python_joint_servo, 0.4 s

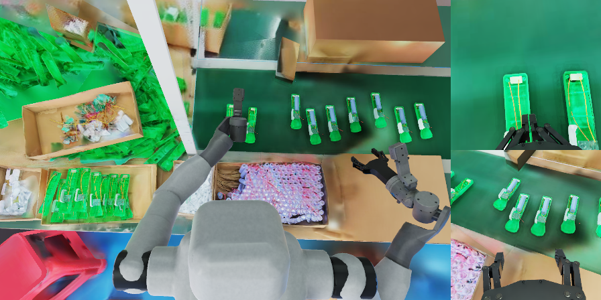R joints -27 29 46 -110 7 35 64, 363 -434 211, 75 32 -57, 40 -92 0, 72. L joints -41 -3 49 -53 -68 40 53, 571 13 25, 54 3 -84, -3 -100 -6, 2. Camera 62 32 1210, 29 1 -96, 3 -100 0
right.servo_j([-0.470, 0.501, 0.803, -1.914, 0.123, 0.619, 1.115])
right.gripper.move(0.072)
left.servo_j([-0.715, -0.060, 0.861, -0.932, -1.190, 0.690, 0.922])
left.gripper.move(0.002)

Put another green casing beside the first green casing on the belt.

left.servo_j([-0.732, -0.055, 0.907, -0.890, -1.209, 0.657, 0.899])
left.gripper.move(0.017)
